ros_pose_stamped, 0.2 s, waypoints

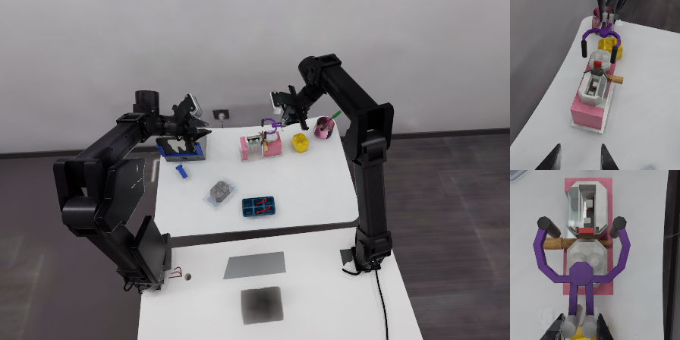R 450 -131 171, -4 51 -86, 100 8 0, 20. L 399 123 241, 26 -80 -54, -95 -32 1, 24. Camera -115 12 931, 46 -3 -89, -10 -100 -2
right_pose: {position: {x: 0.4503, y: -0.1313, z: 0.1713}, orientation: {x: -0.653, y: -0.711, z: -0.179, w: 0.192}}
right_gripper: {position: 0.0204}
left_pose: {position: {x: 0.3991, y: 0.1225, z: 0.2413}, orientation: {x: 0.712, y: -0.511, z: 0.389, w: 0.283}}
left_gripper: {position: 0.0238}

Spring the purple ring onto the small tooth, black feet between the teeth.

right_pose: {position: {x: 0.4531, y: -0.1328, z: 0.1582}, orientation: {x: -0.654, y: -0.712, z: -0.173, w: 0.188}}
right_gripper: {position: 0.0000}
left_gripper: {position: 0.0247}
